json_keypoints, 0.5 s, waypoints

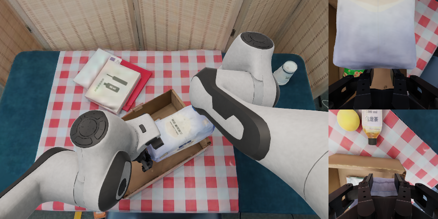R 493 -175 193, -12 13 -98, -78 -62 2, 40. L 365 37 200, 9 -20 -98, -86 -51 2, 32. Camera 217 -30 869, 40 1 -92, 1 -100 -1
{"right": {"points": [507.2, -190.2, 310.7, 516.5, -156.5, 192.1, 469.4, -193.7, 193.0]}, "left": {"points": [354.2, 60.5, 317.3, 343.1, 23.6, 200.8, 387.7, 49.8, 199.8]}}

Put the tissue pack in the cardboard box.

{"right": {"points": [486.1, -110.5, 300.8, 494.8, -75.5, 182.4, 449.5, -115.2, 182.7]}, "left": {"points": [317.4, 112.2, 306.1, 313.6, 71.8, 190.3, 356.3, 101.1, 190.2]}}
